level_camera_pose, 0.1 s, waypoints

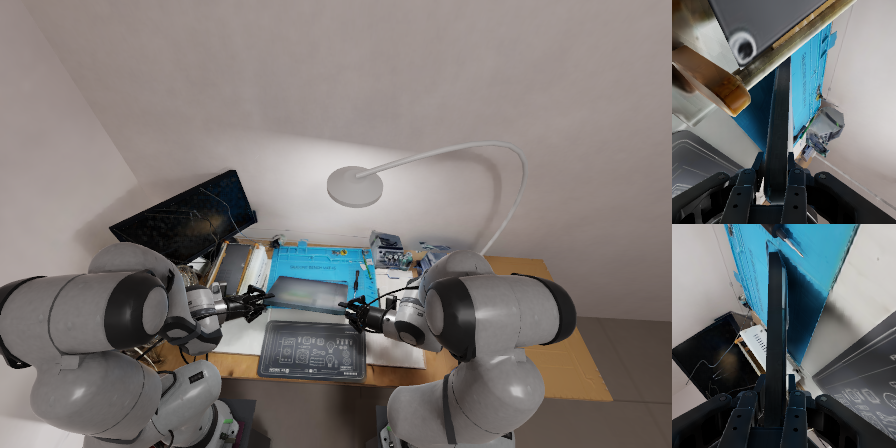R 55 981 438, -81 38 44, 4 78 -62, 25. L -207 977 466, 75 49 46, 14 -78 61, 27. Camera 1086, 2 76 65, 100 -3 0
R514745360419538544504578438025 L448744367575549546514422561027

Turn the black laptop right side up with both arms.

R509752352417546531525581447000 L447752362572551546522420556000
